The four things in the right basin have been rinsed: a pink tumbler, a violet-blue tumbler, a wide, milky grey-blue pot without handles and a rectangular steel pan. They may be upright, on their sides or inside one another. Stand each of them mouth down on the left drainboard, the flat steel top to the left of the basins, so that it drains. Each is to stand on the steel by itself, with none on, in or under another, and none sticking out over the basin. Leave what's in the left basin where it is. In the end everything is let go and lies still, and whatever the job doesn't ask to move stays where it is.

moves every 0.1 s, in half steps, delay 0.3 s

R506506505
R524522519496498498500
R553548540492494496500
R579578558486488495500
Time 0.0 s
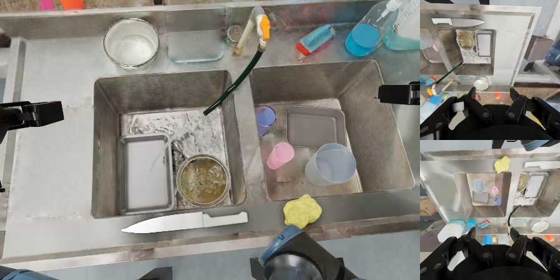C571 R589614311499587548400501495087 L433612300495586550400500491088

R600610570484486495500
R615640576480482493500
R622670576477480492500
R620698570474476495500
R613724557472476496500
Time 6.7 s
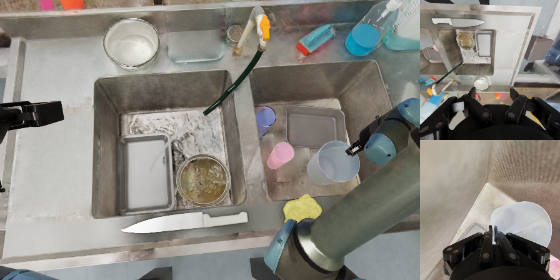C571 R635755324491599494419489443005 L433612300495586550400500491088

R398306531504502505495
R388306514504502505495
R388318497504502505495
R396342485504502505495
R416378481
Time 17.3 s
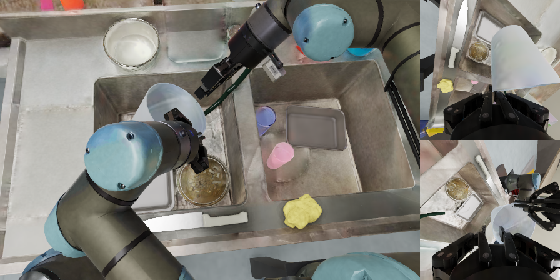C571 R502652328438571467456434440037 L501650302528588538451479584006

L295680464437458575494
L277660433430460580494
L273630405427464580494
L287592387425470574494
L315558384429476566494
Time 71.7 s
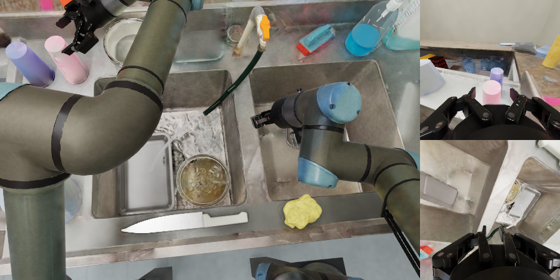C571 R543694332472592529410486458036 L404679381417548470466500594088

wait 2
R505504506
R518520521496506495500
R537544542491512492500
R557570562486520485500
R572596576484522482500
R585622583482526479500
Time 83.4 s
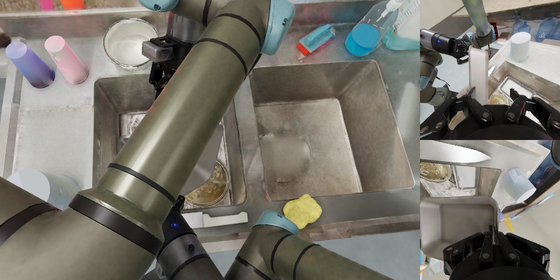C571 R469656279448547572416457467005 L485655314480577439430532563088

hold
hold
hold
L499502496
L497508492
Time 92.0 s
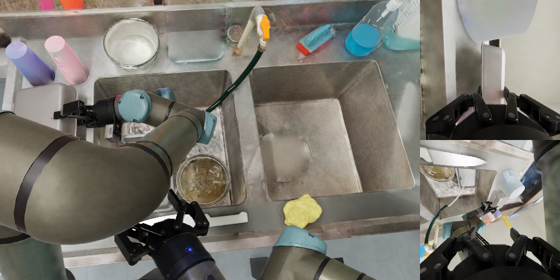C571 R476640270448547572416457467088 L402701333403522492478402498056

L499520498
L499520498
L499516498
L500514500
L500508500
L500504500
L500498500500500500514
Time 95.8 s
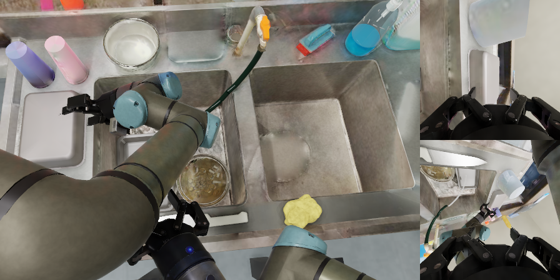C571 R476640270448547572416457467088 L414697334410544493456410497088

L530456497
L509488498
hold
hold
hold
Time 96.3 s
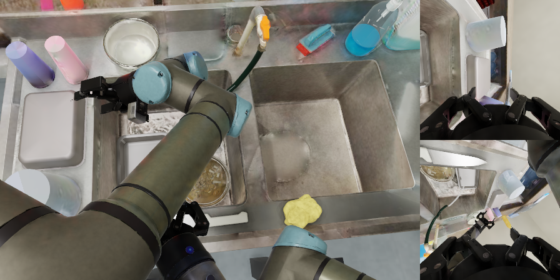C571 R476640270448547572416457467088 L427679334410544493456410496088

hold
hold
hold
hold
hold
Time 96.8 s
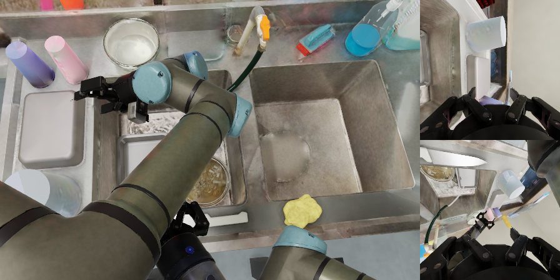C571 R476640270448547572416457467088 L427679334410544493456410496088

hold
hold
hold
hold
hold
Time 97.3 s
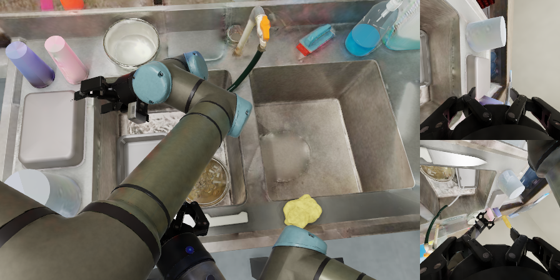C571 R476640270448547572416457467088 L427679334410544493456410496088

done
